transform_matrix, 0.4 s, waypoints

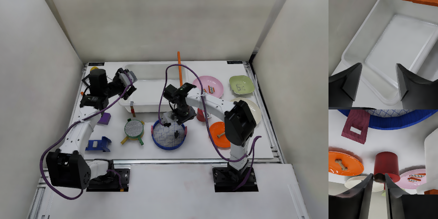R 271 -101 114, 5 -12 -99, 88 48 -2, 19. L 362 183 276, 68 -67 -31, -73 -55 -41, 57. Camera -201 36 959, 52 0 -85, -1 -100 0
right matrix: -0.481 0.875 0.050 0.271 0.867 0.484 -0.123 -0.101 -0.132 -0.015 -0.991 0.114; gripper: 0.019
left matrix: -0.104 -0.729 0.676 0.362 -0.506 -0.547 -0.667 0.183 0.856 -0.412 -0.313 0.276; gripper: 0.057

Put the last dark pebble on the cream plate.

right matrix: -0.129 0.991 0.022 0.314 0.984 0.131 -0.121 -0.260 -0.123 0.006 -0.992 0.125; gripper: 0.000
left matrix: -0.103 -0.729 0.676 0.362 -0.506 -0.547 -0.667 0.183 0.856 -0.411 -0.313 0.276
